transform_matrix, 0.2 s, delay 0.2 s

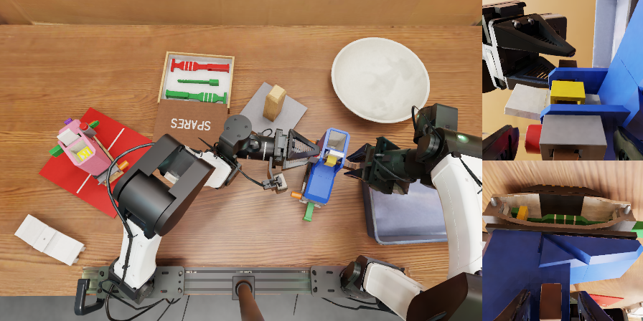R 249 -231 156, 20 47 -86, -95 32 -5, 33. L 278 -145 152, -13 -99 0, 0 0 -100, 59. Camera 55 23 816, 30 -1 -95, 0 -100 1
right matrix: -0.250 -0.947 0.202 0.249 -0.821 0.318 0.474 -0.231 -0.513 -0.047 -0.857 0.156; gripper: 0.033
left matrix: -0.991 0.001 -0.131 0.278 0.131 -0.002 -0.991 -0.145 -0.001 -1.000 0.002 0.152; gripper: 0.059

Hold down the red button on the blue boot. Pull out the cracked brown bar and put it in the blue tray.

right gripper: 0.024
left matrix: -0.991 0.001 -0.133 0.278 0.133 -0.003 -0.991 -0.145 -0.002 -1.000 0.003 0.152; gripper: 0.050
